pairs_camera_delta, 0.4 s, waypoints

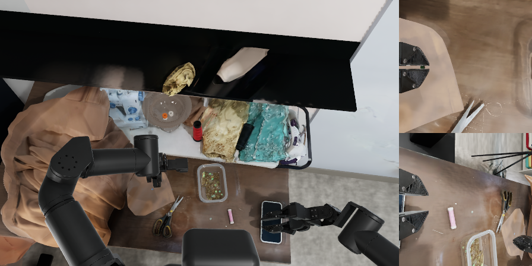R 240 322 1174, -72 30 62, 3 -89 46, 24. L -168 200 1303, -2 46 89, 7 88 -46, 7. Camera 1281, 2 -46 -89

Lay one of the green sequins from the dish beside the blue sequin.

R: position x=+0 y=+0 z=+0 rotation rx=+0.0 ry=+0.0 rz=+0.1 grip=+1 | L: position x=-7 y=+6 z=+10 rotation rx=-0.1 ry=-0.1 rz=-0.2 grip=-4
